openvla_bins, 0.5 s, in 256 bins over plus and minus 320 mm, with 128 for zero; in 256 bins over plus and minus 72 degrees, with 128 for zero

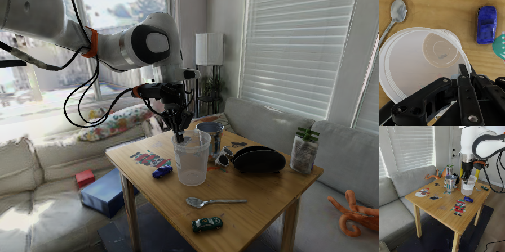R -30 37 662, 15 96 25, -68 -9 73, 5. Camera 413, -2 -92 -39

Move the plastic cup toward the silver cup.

128 128 128 128 128 128 1
